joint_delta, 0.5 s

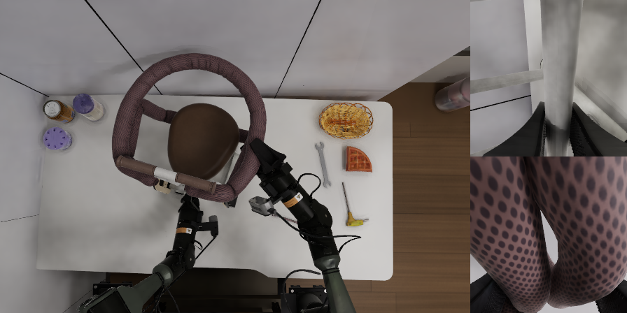R joints 10 92 -63 -45 -45 -37, 450 -106 411, 73 66 16, 2 -25 97, 68. L joints -57 115 -46 -66 -48 116, 350 57 97, 87 -8 -48, -48 4 -88, 18. Camera 370 -73 1171, 8 0 -100, 2 -100 0

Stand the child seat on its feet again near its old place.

R458522569553350443460 L484548468491445492482
